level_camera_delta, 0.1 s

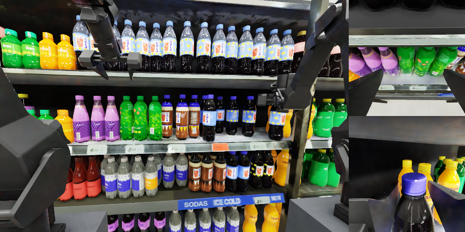R 543 -20 624, 60 -6 80, 80 -1 -60, 41. L -212 -93 470, -7 64 77, 100 0 9, 86. Camera 194, 0 11 99, 100 -1 0

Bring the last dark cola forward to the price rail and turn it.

R500500500499478499499 L500500500
